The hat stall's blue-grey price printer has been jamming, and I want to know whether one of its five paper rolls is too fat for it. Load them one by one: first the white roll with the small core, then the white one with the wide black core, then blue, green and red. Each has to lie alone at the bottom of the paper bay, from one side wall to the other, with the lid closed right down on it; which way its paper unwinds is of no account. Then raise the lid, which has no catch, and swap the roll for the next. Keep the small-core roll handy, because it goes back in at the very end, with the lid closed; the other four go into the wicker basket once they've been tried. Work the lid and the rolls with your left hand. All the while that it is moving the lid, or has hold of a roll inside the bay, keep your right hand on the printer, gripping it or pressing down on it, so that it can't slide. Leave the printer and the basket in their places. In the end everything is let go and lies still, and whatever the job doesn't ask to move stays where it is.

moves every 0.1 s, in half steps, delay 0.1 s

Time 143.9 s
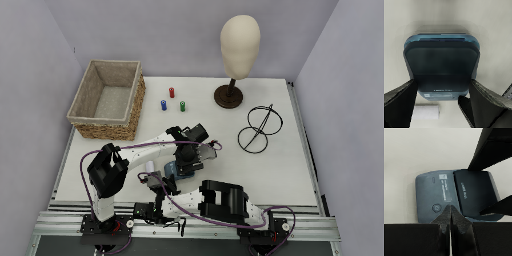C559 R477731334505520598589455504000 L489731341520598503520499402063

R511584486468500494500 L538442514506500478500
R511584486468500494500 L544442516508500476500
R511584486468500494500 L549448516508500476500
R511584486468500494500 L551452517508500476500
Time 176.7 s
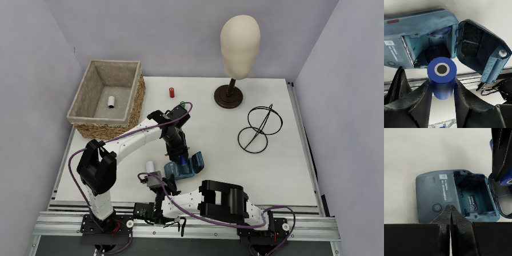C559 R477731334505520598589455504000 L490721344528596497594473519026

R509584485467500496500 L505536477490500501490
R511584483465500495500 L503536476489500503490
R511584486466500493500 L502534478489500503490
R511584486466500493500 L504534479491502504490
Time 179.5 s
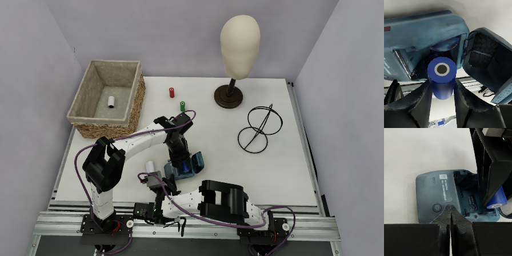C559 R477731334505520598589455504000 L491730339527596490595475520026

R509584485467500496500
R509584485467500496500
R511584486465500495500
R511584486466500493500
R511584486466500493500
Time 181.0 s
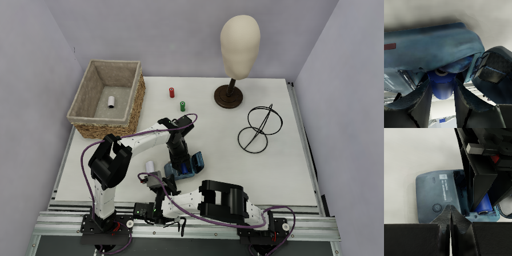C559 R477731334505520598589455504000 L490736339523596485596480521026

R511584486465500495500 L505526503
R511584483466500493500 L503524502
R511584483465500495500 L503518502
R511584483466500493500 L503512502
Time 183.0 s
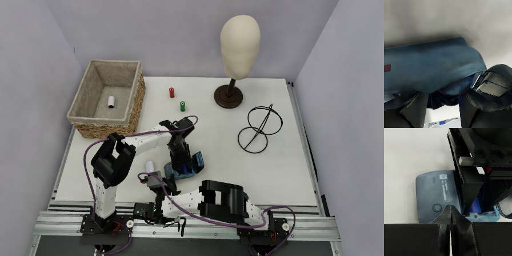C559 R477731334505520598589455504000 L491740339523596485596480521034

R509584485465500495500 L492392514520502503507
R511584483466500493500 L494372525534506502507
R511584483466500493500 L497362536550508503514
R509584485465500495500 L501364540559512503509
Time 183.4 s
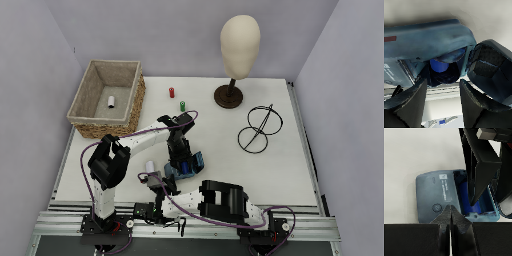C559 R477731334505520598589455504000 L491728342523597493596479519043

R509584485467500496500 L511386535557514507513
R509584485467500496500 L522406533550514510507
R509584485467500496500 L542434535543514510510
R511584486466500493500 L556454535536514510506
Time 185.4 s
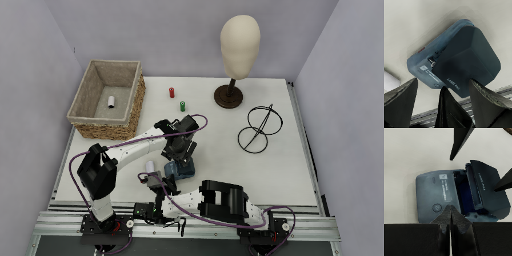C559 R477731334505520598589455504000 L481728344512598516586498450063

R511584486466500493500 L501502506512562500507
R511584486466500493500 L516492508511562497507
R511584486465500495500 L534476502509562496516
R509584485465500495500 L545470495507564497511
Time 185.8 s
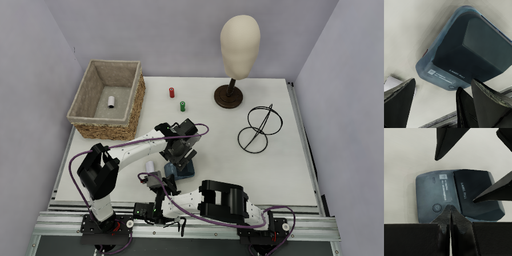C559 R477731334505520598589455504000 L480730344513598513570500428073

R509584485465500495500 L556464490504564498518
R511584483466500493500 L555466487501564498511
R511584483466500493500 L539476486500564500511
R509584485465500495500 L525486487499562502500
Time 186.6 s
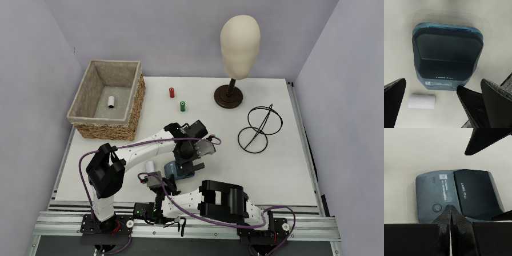C559 R477731334505520598589455504000 L487727342517598505527500404093

R511584486465500495500 L508516498501514498492
R511584483465500495500 L510520499501508498494
R511584483465500495500 L508522498501506498500
R511584483466500493500 L507522500
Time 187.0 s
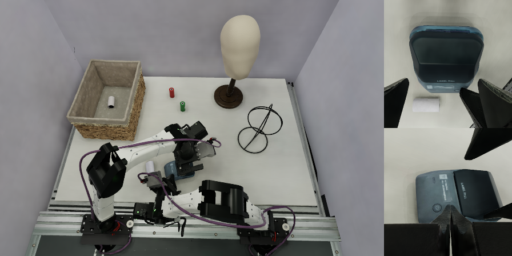C559 R477731334505520598589455504000 L487730342517598503523499403086

R509584485467500496500 L509516501
R509584485467500496500 L512508500503504495500
R509584485467500496500 L512504500503504495500
R511584486466500493500 L510502499
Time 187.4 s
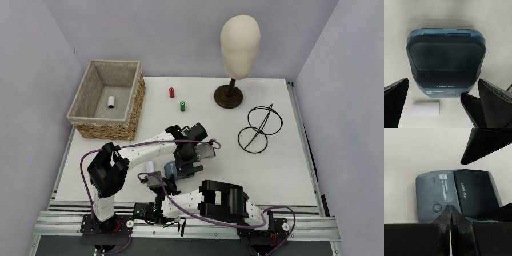C559 R477731334505520598589455504000 L487732342517598503522499403086

R511584486466500493500 L510500499
R511584486466500493500 L510498499
R511584483465500495500 L508498498
R511584483465500495500 L506498499
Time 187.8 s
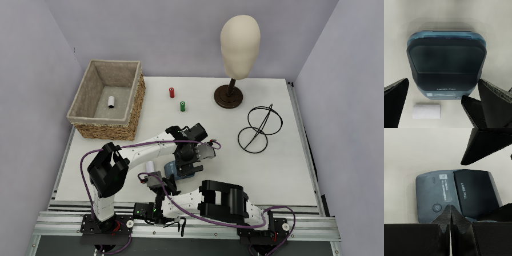C559 R477731334505520598589455504000 L487732342518598504522500402086

R509584485466500493500 L504498498
R509584485465500495500 L504498498
R509584485467500496500 L504496498
R509584485467500496500 L503498499
R511584483466500493500 L503498499
R511584486466500493500 L503498499
R511584486466500493500 L503496499500500500482
R509584485467500496500 L503496499500500500482
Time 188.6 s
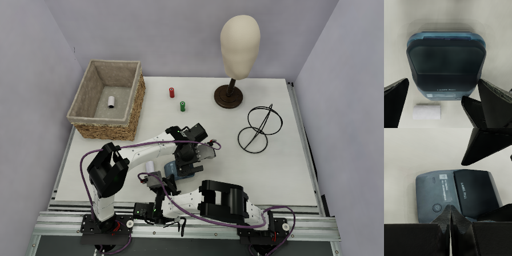C559 R477731334505520598589455504000 L488732342519598503521499402082

R511584483465500495500 L501496503502498501479
R511584483466500493500 L500494504500498500489
R511584486466500493500 L499494502500498500492
R511584486467500496500 L499494502500498500492
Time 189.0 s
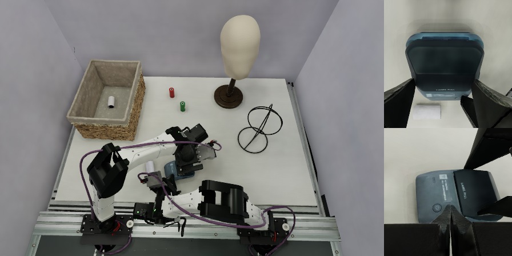C559 R477731334505520598589455504000 L488732342518598504520500402069

R509584485467500496500 L499496502500498500492
R509584485466500493500 L503482502500498496490
R509584485466500493500 L508470503500498493493
R511584486466500493500 L512462507502496489500
R509584485467500496500 L519450507502496485500
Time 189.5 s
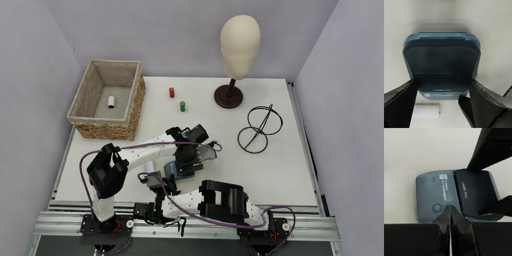C559 R477731334505520598589455504000 L488732341519598504520500402063

R509584485467500496500 L529442511503498480500
R511584483465500495500 L539436513505498477500
R511584486466500493500 L547432515504498474500
R511584486465500495500 L555432518505498473500
R509584485465500495500 L558434520506496471500
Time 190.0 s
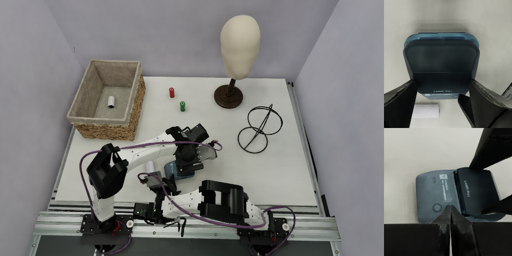C559 R477731334505520598589455504000 L489730341520598503520499402063

R509584485467500496500 L560440521508496472500
R509584485467500496500 L560448521508498472500
R511584486465500495500 L564450523509498470500
R511584486467500496500 L568450523509498470500
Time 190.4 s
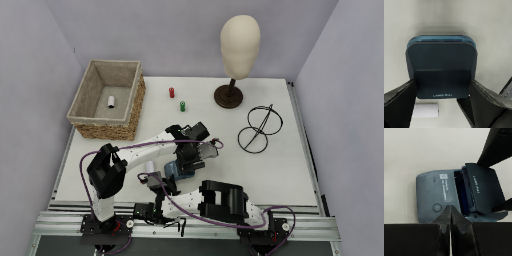C559 R477731334505520598589455504000 L490728341522598503521499402063

R511584486467500496500 L570452524510498469500
R511584486467500496500 L568454523509498470500
R509584485465500495500 L562458522510500473500
R509584485465500495500 L559460522510500473500
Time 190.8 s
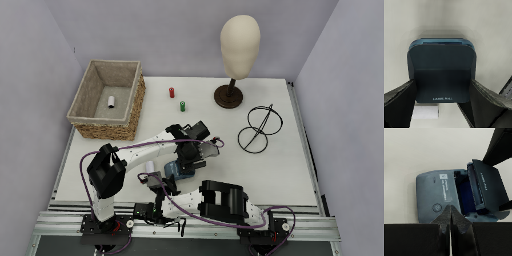C559 R477731334505520598589455504000 L492727342524597504521499402063

R509584485465500495500 L557460521509500475500
R509584485467500496500 L556462520509500475500
R509584485465500495500 L551464520508500476500
R511584486465500495500 L533474516507500485500
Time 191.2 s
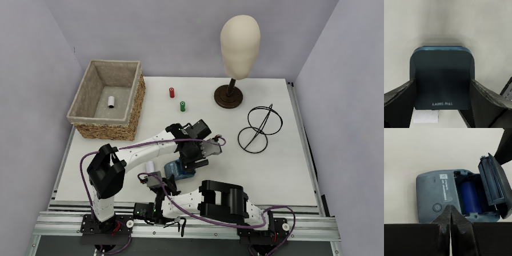C559 R477731334505520598589455504000 L498724343532594506521499402063

R511584486465500495500 L508486510503500495500
R511582486466500493500 L496492507
R511582486466500493500 L493494507
R511584486466500493500 L493494507
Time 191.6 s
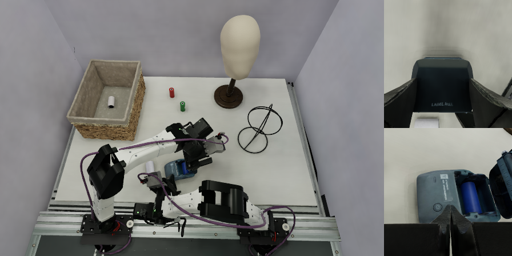C559 R477731334505520598589455504000 L500723343535593506521499402063

R511584486465500495500 L494494506
R511584486466500493500 L495496504
R511584486466500493500 L493498503
R511584486466500493500 L493500503
R511584486466500493500 L493500503502500501513
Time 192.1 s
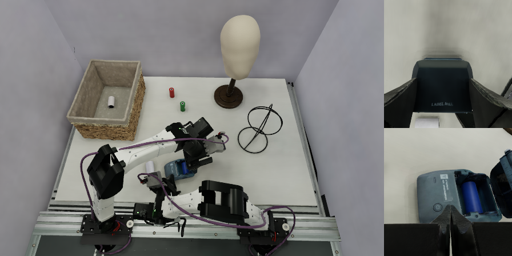C559 R477731334505520598590456504000 L500723343535593506521499402063

R511584486466500493500 L493500503502500501513
R511582486466500493500 L492502502501498503525
R511582486466500493500 L481510493497498508515
R511582486466500493500 L464478490490486513510
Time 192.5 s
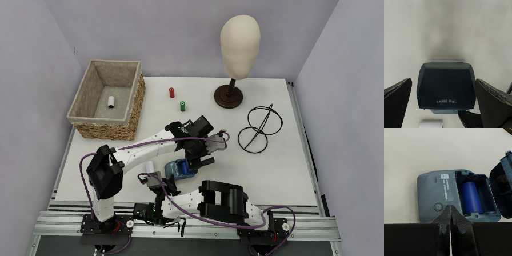C559 R477731334505520598590456504000 L502720345539592509520501402088

R511582486466500493500 L450440486484474514500
R511582486466500493500 L443434486482460515493
R511582486466500493500 L440448487482450515493
R511582486466500493500 L434484478477444519487
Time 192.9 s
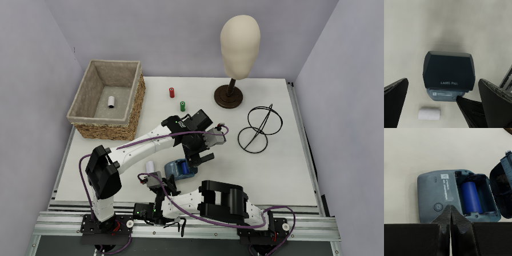C559 R477731334505520598590456504000 L499710346537592512531500405083

R511582486466500493500 L433510475473440521491
R511582486466500493500 L438518478474438519486
R511582486466500493500 L442516483478436517491
R511582486466500493500 L444516484481434516487
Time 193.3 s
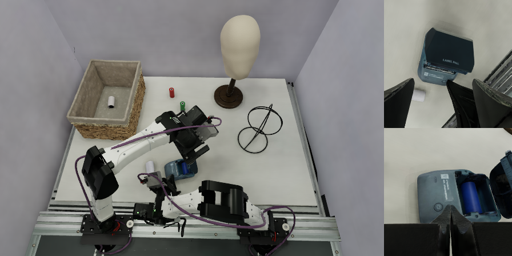C559 R477731334505520598590456504000 L493710345530595512551495414070

R511582486466500493500 L445520482481434516492
R511582486466500493500 L445526482481434516488
R511582486465500495500 L443532481479434515492
R511582486466500493500 L447538484481434516489
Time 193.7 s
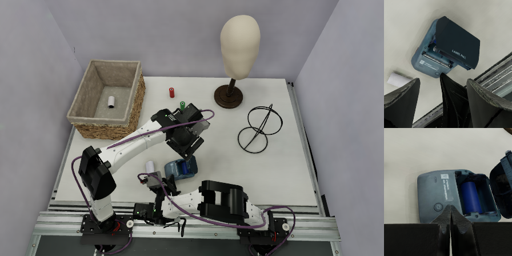C559 R477731334505520598590456504000 L489709346525596515573492432056

R511582486466500493500 L448538485482432515493
R511582486466500493500 L452538487484432514490
R511582486466500493500 L455538486485432512493
R511582486466500493500 L460542489488432512491
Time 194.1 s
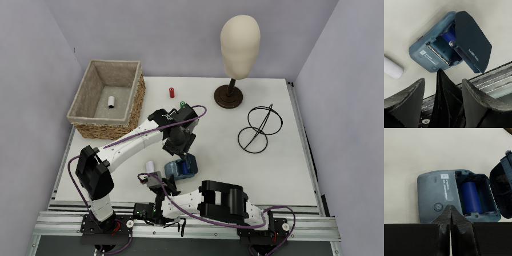C559 R477731334505520598590456504000 L484712346518597516589491455044

R511582486466500493500 L463544491489432510495
R511582486466500493500 L471554489493432507493
R511582486466500493500 L476562490494432506500
R511582486466500493500 L495564490500436507500
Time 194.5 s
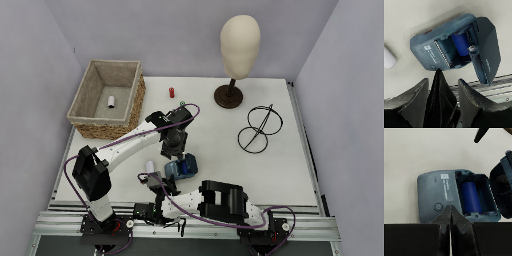C559 R477731334505520598590456504000 L481716345512598517598491482035

R511582486466500493500 L511560493505438508500
R511582486466500493500 L540546499514446508500
R511582486466500493500 L559540496517452511500
R511582486466500493500 L567538499511464516500
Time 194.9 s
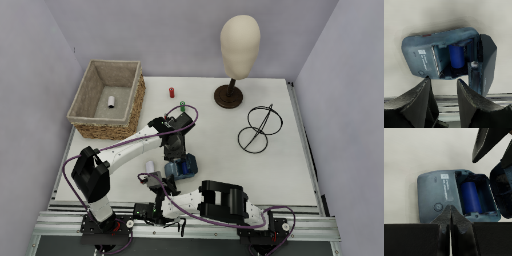C559 R477731334505520598590456504000 L484720345508597524599490507034

R511582486465500495500 L566534508508470517500
R511582486466500493500 L542530512504478517500
R511582486466500493500 L506530501498482518500
R511582486466500493500 L481532493496486518500
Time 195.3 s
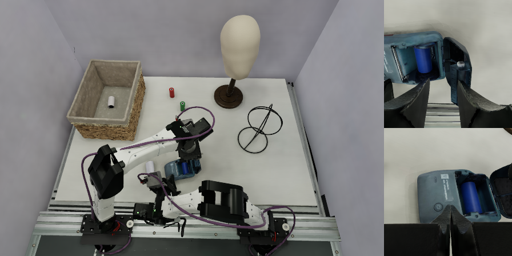C559 R477731334505520598590456504000 L497721346506595531598489515034

R511582486466500493500 L462540486494490517500
R511582486466500493500 L455546482495492516500
R511582486466500493500 L448550477494494513500
R511582486466500493500 L447544479495494511500
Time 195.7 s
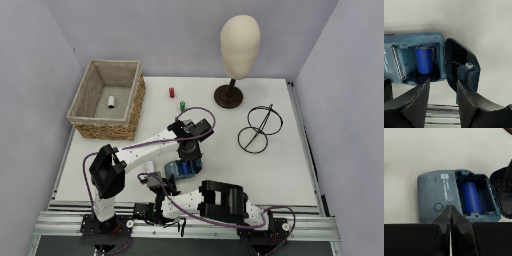C559 R477731334505520598590456504000 L496723345503595530598492518034

R511582486466500493500 L459526486500494507500
R511582486466500493500 L473522495503494502500
R511582486466500493500 L479530496504494500500
R511582486466500493500 L479538496503494502500
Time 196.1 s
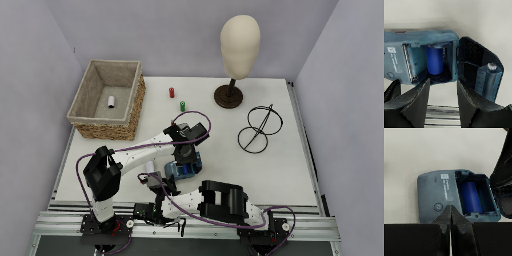C559 R477731334505520598590456504000 L492725344504595531598490518034

R511582486466500493500 L482540498503494502500
R511582486466500493500 L484536499502494501500
R511582486466500493500 L484528499502494501500
R511582486466500493500 L482522498500494504500
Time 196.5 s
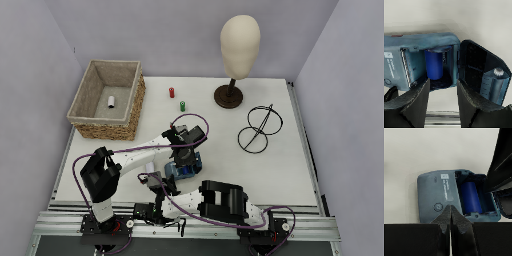C559 R477731334505520598590456504000 L492728344506594532598488518034

R511582486466500493500 L480520497499494506500
R511582486465500495500 L480520495497494508500
R511582486466500493500 L478520494497494508500
R511582486466500493500 L478520494497494508500
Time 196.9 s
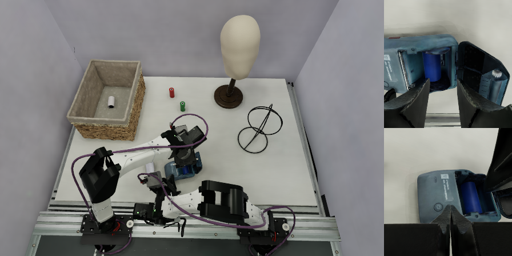C559 R477731334505520598590456504000 L492729344507594533597487518034

R511582486466500493500 L482516496499496506500
R511582486466500493500 L488508500
R511582486466500493500 L494502501
R511582486466500493500
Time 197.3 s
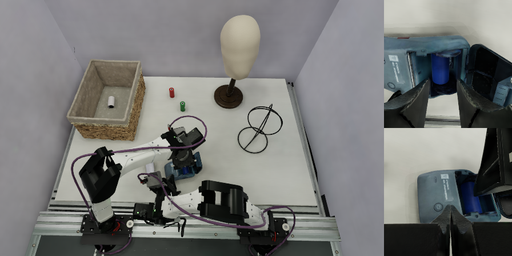C559 R477731334505520598590456504000 L490731343504595532597489520034

R511582486466500493500
R511582486466500493500
R511582486466500493500
R511582486466500493500 L498512496498500503500
R511582486466500493500 L496524495496500507500
R511582486466500493500 L496524495496500507500
R511582486466500493500 L496532495494500510500
R511582486466500493500 L494540494491500511500
R511582486466500493500 L495546492491500511500
R511582486466500493500 L495544492491500511500
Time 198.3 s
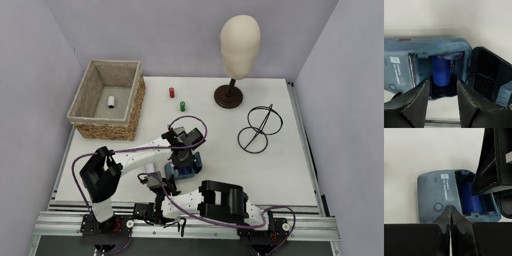C559 R477731334505520598590456504000 L490732343502595532597491521034

R511582486466500493500 L499540494492502509500
R511582486466500493500 L500540496493502507500
R511582486466500493500 L504544498496502507500
R511582486466500493500 L505540496496502507500
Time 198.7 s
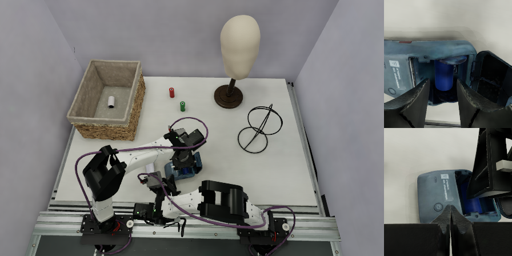C559 R477731334505520598590456504000 L489734343500595531598493521034

R511582486466500493500 L502536497496502507500
R511582486465500495500 L502530497496502507500
R511582486466500493500 L503528495495502504500
R511582486466500493500 L503526495495502504500
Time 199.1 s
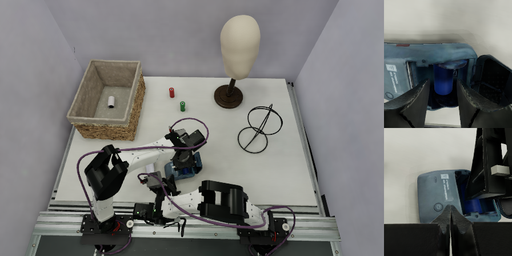C559 R477731334505520598590456504000 L490736344500595531598493521034

R511582486466500493500 L503526495495502504500
R511582486466500493500 L501524494495502504500
R511582486466500493500 L501514494
R511582486466500493500 L502504497
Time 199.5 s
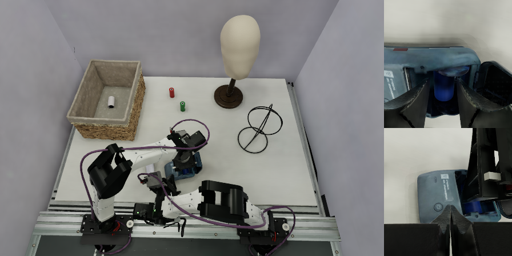C559 R477731334505520598590456504000 L490739344498596529598496521034

R511582486466500493500 L500500496
R511582486466500493500
R511582486466500493500 L500500496
R511582486466500493500
R511582486466500493500 L499500497500500500477
R511582486466500493500 L499500497500500500477
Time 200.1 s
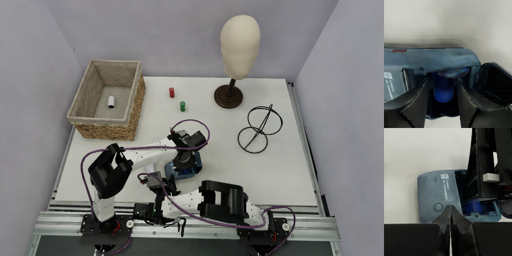C559 R477731334505520598590456504000 L490739344498596529598496521031

R511582486466500493500 L499498497500500500483
R511582486466500493500 L499498497500500500486
R511582486466500493500 L499498497500500500486
R511582486466500493500 L499498497500500500486
R511582486465500495500 L497468498
R511582486465500495500 L494438499
R511582486466500493500 L487400499
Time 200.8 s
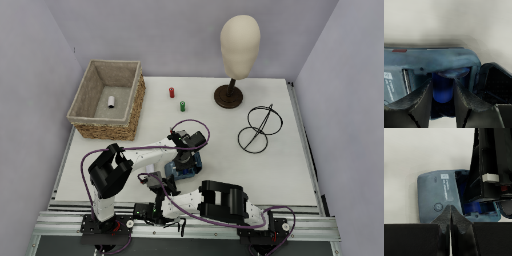C559 R477731334505520598590456504000 L489739343497596529598496521025

R511582486466500493500 L484360499
R511582486466500493500 L473338525509498496490
R511582486466500493500 L455338543512498500490
R511582486466500493500 L434368558511498505490
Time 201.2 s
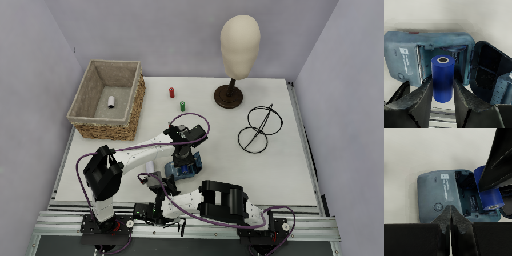C559 R477731334505520598590456504000 L488721344499595530598495521025

R511582486466500493500 L421400564511496509490
R511582486466500493500 L416422561510498511490
R511582486466500493500 L421422559511502509490
R511582486466500493500 L426416563516502505490
